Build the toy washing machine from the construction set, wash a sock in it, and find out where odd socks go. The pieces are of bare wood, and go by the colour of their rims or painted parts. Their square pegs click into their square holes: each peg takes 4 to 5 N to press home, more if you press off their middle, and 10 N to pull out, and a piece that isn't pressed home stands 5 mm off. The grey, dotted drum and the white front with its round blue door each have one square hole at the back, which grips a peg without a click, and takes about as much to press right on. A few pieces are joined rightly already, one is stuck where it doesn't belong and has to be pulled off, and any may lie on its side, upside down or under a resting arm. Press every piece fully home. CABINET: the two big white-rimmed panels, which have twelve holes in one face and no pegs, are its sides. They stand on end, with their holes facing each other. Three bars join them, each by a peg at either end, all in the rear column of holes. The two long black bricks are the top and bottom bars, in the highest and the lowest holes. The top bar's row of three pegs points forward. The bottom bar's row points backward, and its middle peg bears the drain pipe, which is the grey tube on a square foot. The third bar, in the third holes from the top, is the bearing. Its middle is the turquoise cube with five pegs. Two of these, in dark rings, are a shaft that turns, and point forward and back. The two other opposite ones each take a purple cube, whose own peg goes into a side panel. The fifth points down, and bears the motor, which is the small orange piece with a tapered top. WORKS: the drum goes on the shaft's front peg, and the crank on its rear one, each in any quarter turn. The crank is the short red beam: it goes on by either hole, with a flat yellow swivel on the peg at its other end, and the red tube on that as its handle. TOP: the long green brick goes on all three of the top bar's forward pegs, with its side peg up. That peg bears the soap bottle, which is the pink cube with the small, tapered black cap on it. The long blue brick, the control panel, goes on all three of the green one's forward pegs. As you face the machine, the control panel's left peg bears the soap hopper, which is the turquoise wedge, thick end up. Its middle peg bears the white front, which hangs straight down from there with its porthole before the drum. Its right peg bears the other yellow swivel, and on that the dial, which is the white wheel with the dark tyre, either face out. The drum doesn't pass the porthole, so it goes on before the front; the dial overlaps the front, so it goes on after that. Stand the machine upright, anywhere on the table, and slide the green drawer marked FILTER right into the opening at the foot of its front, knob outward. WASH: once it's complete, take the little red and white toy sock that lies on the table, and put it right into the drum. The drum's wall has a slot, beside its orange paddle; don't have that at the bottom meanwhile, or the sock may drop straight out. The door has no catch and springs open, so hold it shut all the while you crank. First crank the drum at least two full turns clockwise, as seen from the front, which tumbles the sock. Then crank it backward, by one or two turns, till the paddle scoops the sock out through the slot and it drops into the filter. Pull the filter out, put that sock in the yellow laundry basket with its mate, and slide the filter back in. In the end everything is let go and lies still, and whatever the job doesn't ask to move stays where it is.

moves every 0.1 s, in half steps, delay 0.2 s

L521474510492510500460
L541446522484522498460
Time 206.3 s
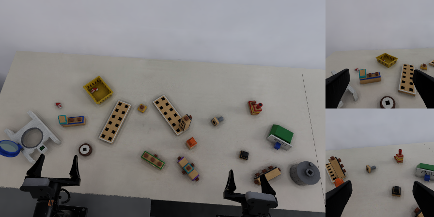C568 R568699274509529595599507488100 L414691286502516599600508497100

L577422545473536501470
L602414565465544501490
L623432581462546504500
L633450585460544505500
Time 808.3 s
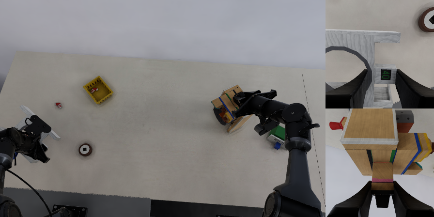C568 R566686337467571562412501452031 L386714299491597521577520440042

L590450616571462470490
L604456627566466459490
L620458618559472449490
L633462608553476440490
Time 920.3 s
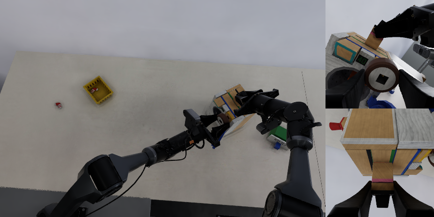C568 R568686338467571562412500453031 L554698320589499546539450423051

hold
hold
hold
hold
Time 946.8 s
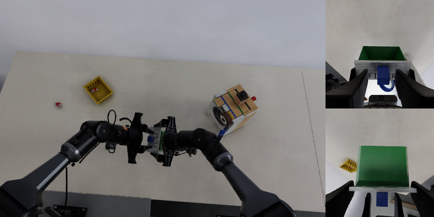C568 R491703303437574526489524404092 L488701302557581513512476596043

L504508499500500500460
L504506499500500500460
L503506500500500500473
L503506497499500501483
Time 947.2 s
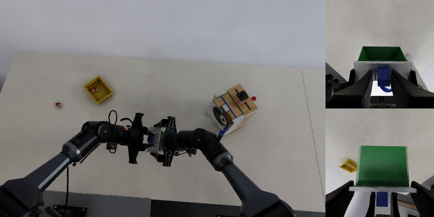C568 R491704303437574525490524404092 L488701303557581513512476596023

L503506497499500501483
L503506497497500500483
L503506497
L503506497
L503506497
L503506497
L503506497
L503506497
L501504499
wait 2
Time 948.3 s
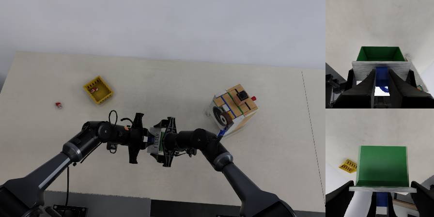C568 R491704303437574525490524403092 L489702303557581513512476596018

hold
R499498501500500500514
R499498501500500500509
R499498501500500500508
L500496500
L500492500
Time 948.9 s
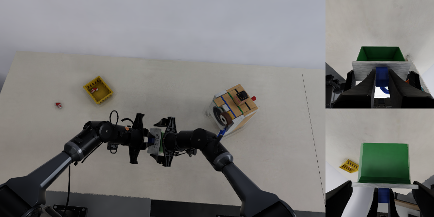C568 R491704303437574525489524403099 L489703302557581512512477597018

L500492500
L500492500
L500492500
L500494500
L500494500
L500494500
L500494500
L500494500
L500494500
L500494500
L500496500
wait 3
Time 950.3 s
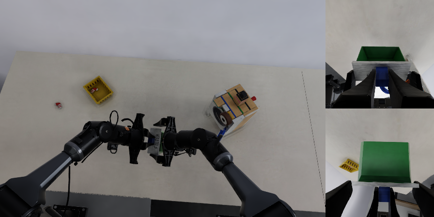C568 R490703303437574525489524403099 L489703302557581512512477597018

R514490497
R527478496
R533468491
R537460489
R536458488
R536458488500502500500
R534460486
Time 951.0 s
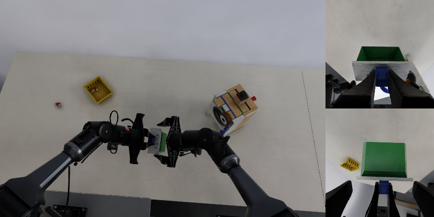C568 R495699301437574525490524403099 L489702302557581512512477597018

R534462486
R524474490
R514484495
R507492499
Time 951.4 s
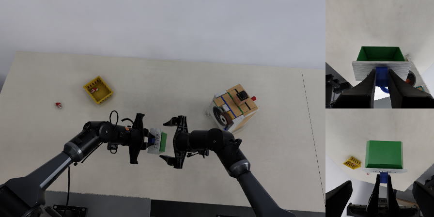C568 R500693300437574525490524404099 L489702302557581512512477597018

R506496500
R504496501
R504496501
R504496501
R506496500
R506496500
R504496501
R503496500
R503496500
R504496499
R504496499
R503496500
R504496499
R506496500
R503496500
R503496500
R503496500
R504496499
R503496500
R503496500
R503498500
R503498500
R511482526510500502460
R519466548521500502460
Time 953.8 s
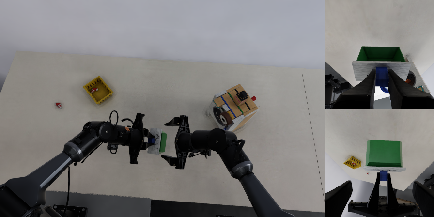C568 R500692299437574525490524403099 L489702302557581512512477597018

R534454581533498499460
R547454603538496496477
R565454618543496492490
R577454626545494489500
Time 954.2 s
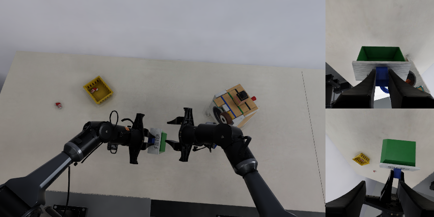C568 R504686308437570534491536407049 L489702302557581512512477597018

R589454623547496485500
R597454620547496482500
R607454613546496478500
R614454609546498475500
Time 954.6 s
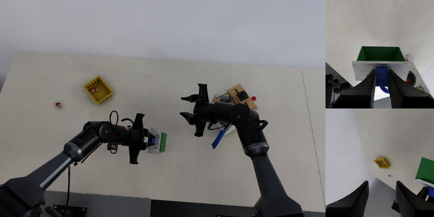C568 R517677328441563550496560420044 L489702302557581512512477597018

R622456599546498472500
R629458592544498471500
R636458583543500467500
R640458576542502465500
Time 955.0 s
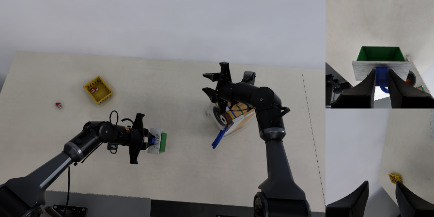C568 R536669346449556565507578438044 L489702302557581512512477597018

R645464566539502462500
R650466557536502462500
R655494545527504462500
R655518533520504464500
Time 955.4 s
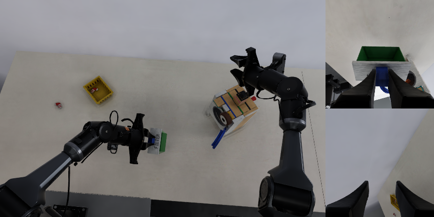C568 R560662359460549578524587458044 L489702302557581512512477597018

R633570516502502473500
R615608503490502481500
R585638487480502494500
R565656473473500501500
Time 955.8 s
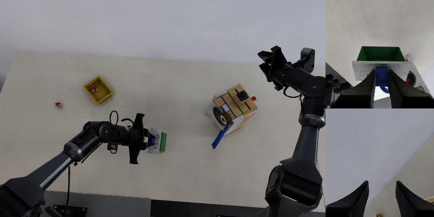C568 R584667364471548583539585464044 L489702302557581512512477597018

R546660461470500507500
R535654455470500509500
R522638451472500511500
R516624451474500511500
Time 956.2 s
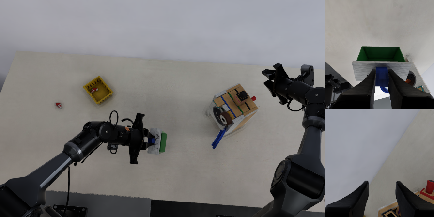C568 R595690359471560575540578452044 L489702302557581512512477597018

R509608452477500511500
R506598452480500511500
R505564468487500510500
R503534483494500506500
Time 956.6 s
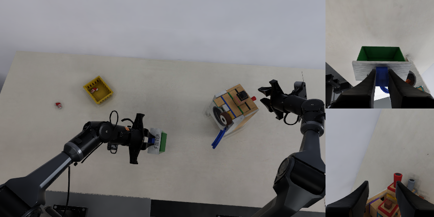C568 R597709351468569565536572441044 L489702302557581512512477597018

R502514493
R499508496
R499508496
R500508497
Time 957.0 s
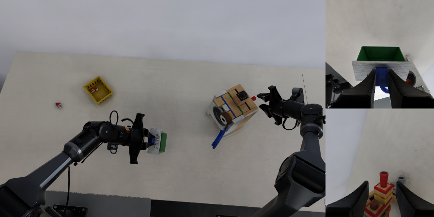C568 R598715348467571563535571439044 L489702302557581512512477597018

R500506497
R500506497
R500506497
R500506497
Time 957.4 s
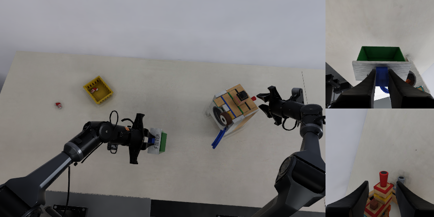C568 R597715348467570563535571439044 L489702302557581512512477597018

R501506499
R501506499
R501506499
R501504499
R501506499
R500506497
R500504497
R501504499
R501504499
R501504499
R501504499
R501504499
R501504499
R501504499
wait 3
